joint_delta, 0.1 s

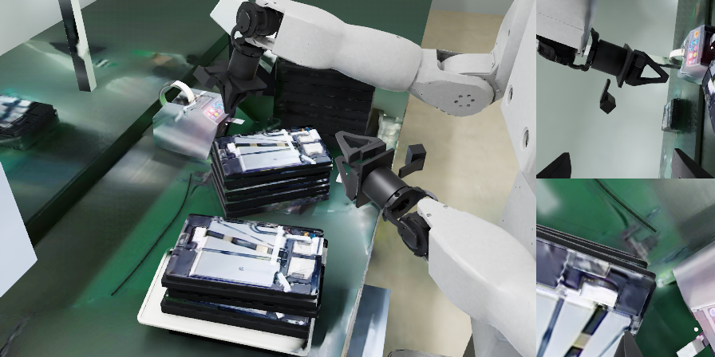R joints -16 -15 6 92 72 -48 88, 626 -262 212, 30 5 -95, 73 -66 19, 0. L joints -9 33 -48 -114 -68 4 -13, 373 -74 270, 68 -73 9, -3 -15 -99, 58. Camera 360 687 788, 15 -77 -62, -98 -19 1

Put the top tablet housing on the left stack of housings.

L544489451518520533489501
